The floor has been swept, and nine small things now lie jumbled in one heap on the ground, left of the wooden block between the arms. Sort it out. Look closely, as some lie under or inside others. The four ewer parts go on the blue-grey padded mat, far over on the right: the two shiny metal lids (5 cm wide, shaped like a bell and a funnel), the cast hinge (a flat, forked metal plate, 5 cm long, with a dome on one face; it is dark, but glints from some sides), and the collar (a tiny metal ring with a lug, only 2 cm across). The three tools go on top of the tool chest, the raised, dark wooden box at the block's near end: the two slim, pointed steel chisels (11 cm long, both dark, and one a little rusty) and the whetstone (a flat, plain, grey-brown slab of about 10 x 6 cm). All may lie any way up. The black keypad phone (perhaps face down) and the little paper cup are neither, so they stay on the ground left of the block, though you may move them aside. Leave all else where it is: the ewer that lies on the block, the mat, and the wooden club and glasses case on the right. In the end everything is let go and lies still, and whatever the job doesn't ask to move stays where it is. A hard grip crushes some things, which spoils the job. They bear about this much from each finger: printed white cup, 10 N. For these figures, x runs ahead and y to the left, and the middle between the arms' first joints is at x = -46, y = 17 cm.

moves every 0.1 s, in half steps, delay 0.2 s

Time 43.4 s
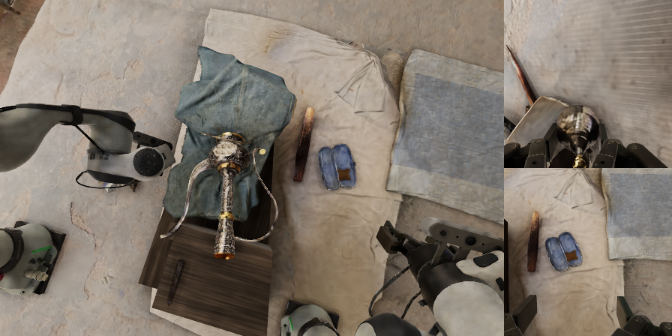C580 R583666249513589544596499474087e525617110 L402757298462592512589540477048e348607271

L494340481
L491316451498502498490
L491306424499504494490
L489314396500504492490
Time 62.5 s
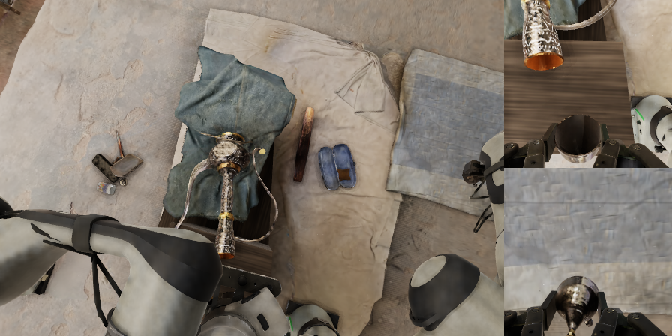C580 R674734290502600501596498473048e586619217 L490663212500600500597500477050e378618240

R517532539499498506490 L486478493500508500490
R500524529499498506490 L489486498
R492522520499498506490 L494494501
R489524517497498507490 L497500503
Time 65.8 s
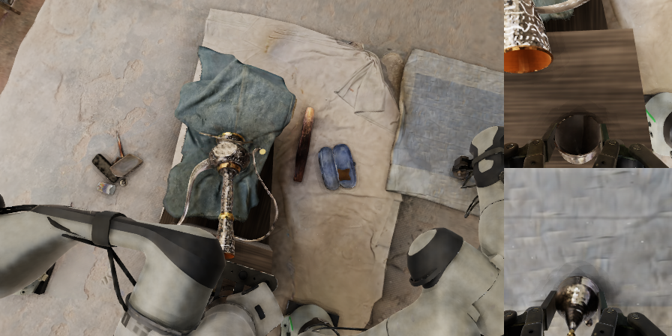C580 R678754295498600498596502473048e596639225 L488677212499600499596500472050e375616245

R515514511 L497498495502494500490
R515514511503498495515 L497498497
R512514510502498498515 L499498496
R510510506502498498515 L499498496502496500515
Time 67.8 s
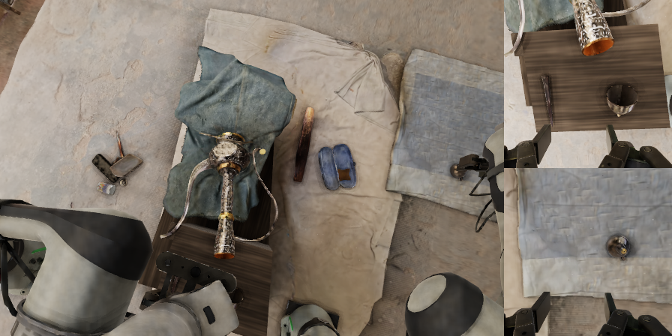C580 R653716286498600502597502474062e575605207 L465655214497599487594498467065e352599240

R403458415495500495500 L403514542514512497500
R388452408495500495500 L384504540509516496500
R367442400497500495500 L364502551505520495500
R342430389497500495500 L339504560501524496500
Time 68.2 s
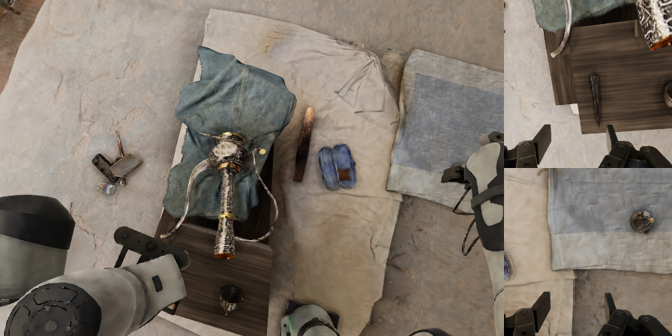C580 R637708277498600501597503474062e564595192 L447659221494599489593501464065e332591222

R322418380 L336524575500526498500
R312412372 L343546580498530498500
R311412368 L376580587496532501506
R317416368 L403606591492532502506
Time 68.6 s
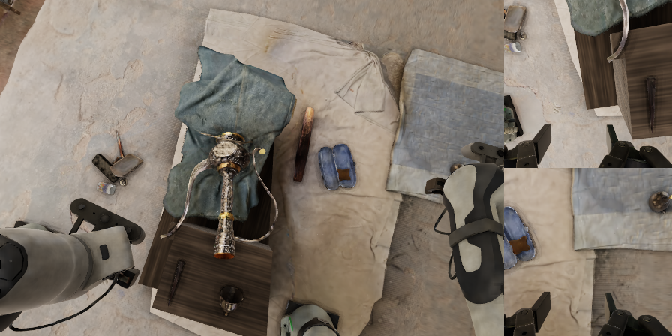C580 R616697267498600501596502474062e553590174 L424662235493599488590501457065e318593205

R324422369497500495500 L436624598490532502505
R330426370496500493500 L453630604491532504500
R335428373497500495500 L463632613491532506500
R336430377 L469630618492534508500
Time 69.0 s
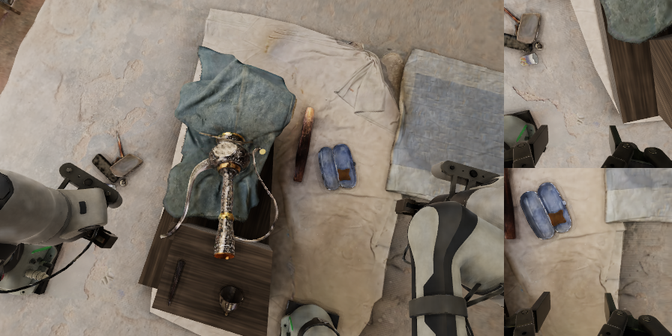C580 R590682253497600500597503474062e539593148 L409680251492599485586499449070e314594202

R332432381 L475632620492534510500
R333434385 L478632622490534510500
R332440390 L482634621490536510500
R333446393 L484634620488536509500
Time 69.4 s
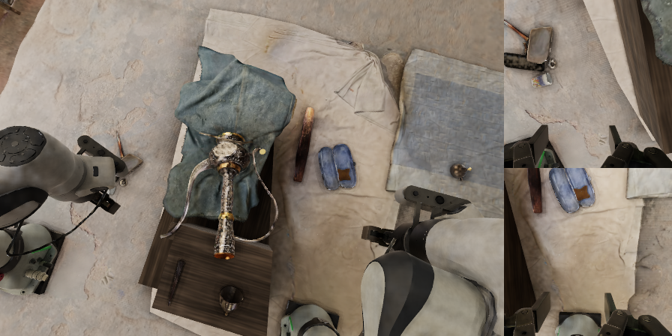C580 R565669239499600499597501476062e530603127 L401700270488598484582500443070e320591212

R331458400 L487636620488536509500
R330466406 L489636619486536509500
R328474415 L497624609487534507500
R327480423 L508610601487532505500
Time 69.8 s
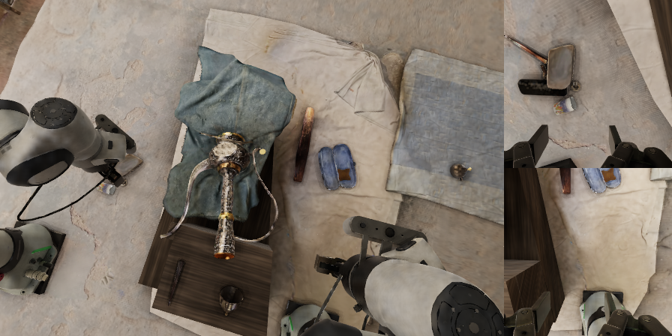C580 R538659227498600500597501476062e526614113 L393720289482597482576502435070e329590232

R326486428499506496500 L519582578488528503500
R329488431499506496500 L525558558492524502500
R347490438500506498500 L530530534496522501500
R367490443 L531512520498520500500
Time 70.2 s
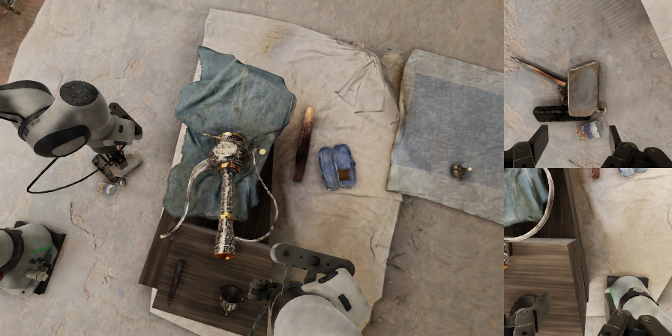C580 R508656218499600500597501476062e526621107 L389734301479595478572500431070e334593251

R409492457500506498500 L531502512500520500500
R443494465498506498500 L529498510500520500500
R478498474498506500500 L526500508500520500500
R498500480496508501500 L526500508500520500500
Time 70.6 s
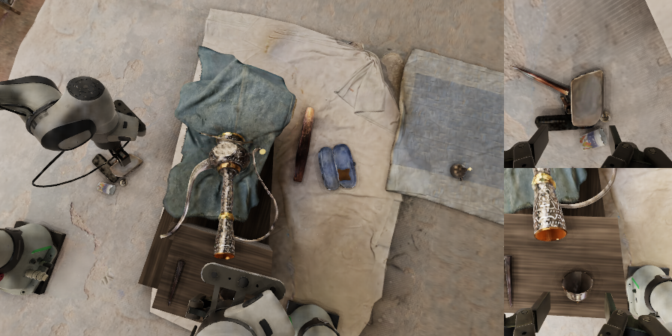C580 R488655213501600502597500477062e525623106 L390736302479595478572500430070e335595255

R509502484496508501500 L526502505498516500500
R511502485496508501500 L520504500496510501500
R511502485496508501500 L512506497497504503500
R511502485496506501500 L504504499
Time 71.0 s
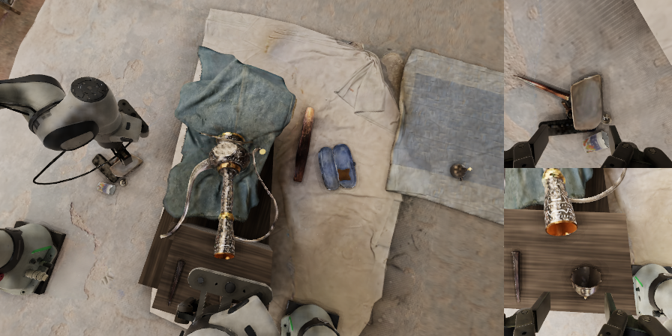C580 R486654212501600502597500477062e524623106 L393735304477595480566500425070e336595256

R510502488496506501500
R508502492 L496498501
R507502494 L494496499
R505502497 L494496501
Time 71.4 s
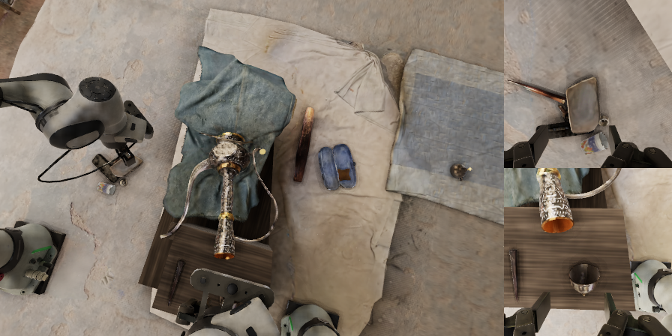C580 R487654211501600500597499474062e524623106 L394736303476595479565499424070e337596258

R503502497 L494496501
R504504499 L494496501
R504504499 L494496501
R504504499 L496496501
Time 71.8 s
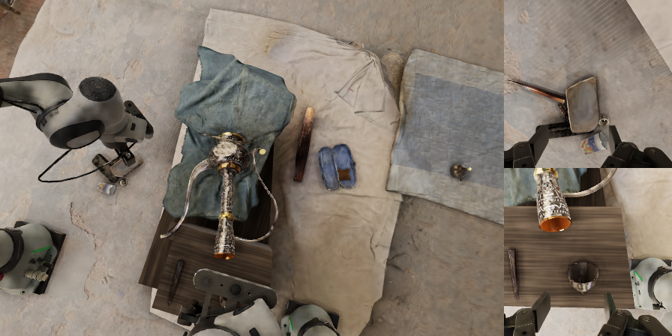C580 R487654211500600499596500474062e524623106 L394736303476595479565499424070e337596259

R502504500 L496496499
L496496499
L496496499
L496496499
L496496499
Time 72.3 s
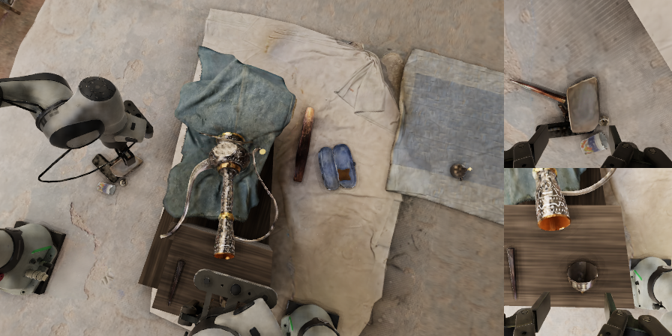C580 R488655210500600499597500474062e525623105 L394736304476595479566500425070e337596258

L496498499
L495500497
L497502497
hold
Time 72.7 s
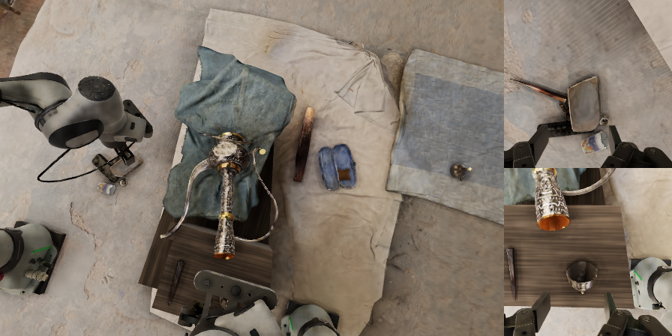C580 R488655210500600499596500474062e525624105 L393736304476595479566500425070e336596258

hold
hold
hold
hold
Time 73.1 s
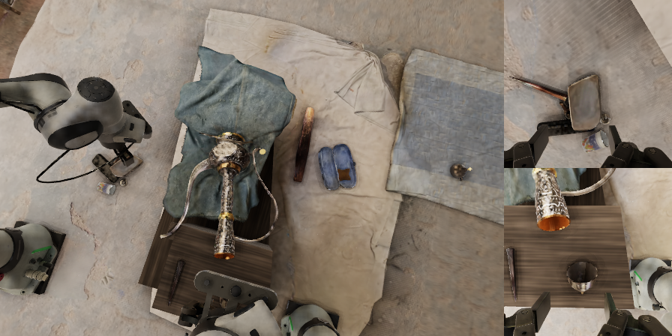C580 R488655210500600500596500474062e525624105 L393736303476595479566500425070e336596258

hold
R502514502 L499514496
R502528502 L494528491502500498500
R502558500 L484556483501500496500
R500582498 L476578475503500495500
R495590497 L474586473
R495586495 L478586474
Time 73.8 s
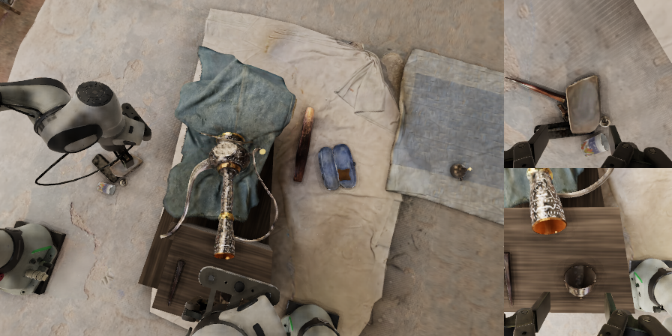C580 R489660211501600499596499473062e525625104 L391740302478596481566500425070e336596258

R495570495 L487576480
R493556495 L497566486
R493542497503496503500 L504556489
R491534498503496503500 L507548492
